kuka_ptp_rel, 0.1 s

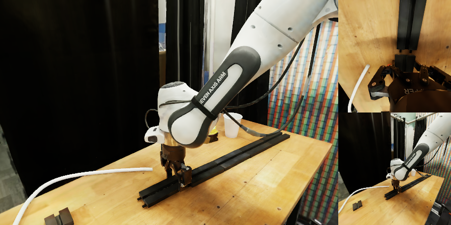R joints -1 24 19 -122 -14 144 -63, 547 176 17, 0 -1 -100, -100 -1 0, 64. Camera 87 492 482, 78 -51 -35, -56 -83 -4

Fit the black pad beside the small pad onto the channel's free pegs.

PTP_REL {A1 0.03, A2 0.16, A3 -0.14, A4 0.01, A5 -0.08, A6 0.13, A7 0.00}
GRIP(24.1)
